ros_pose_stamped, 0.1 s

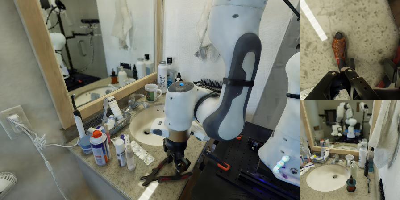R 303 254 14, 0 0 -100, -92 38 0, 52. Camera 115 596 524, 59 -65 -48, -75 -66 -2
pose: {position: {x: 0.3028, y: 0.2545, z: 0.0145}, orientation: {x: 0.555, y: -0.832, z: 0.001, w: 0.000}}
gripper: {position: 0.0520}

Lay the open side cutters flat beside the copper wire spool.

pose: {position: {x: 0.3004, y: 0.2526, z: 0.0142}, orientation: {x: 0.555, y: -0.832, z: 0.000, w: 0.001}}
gripper: {position: 0.0518}
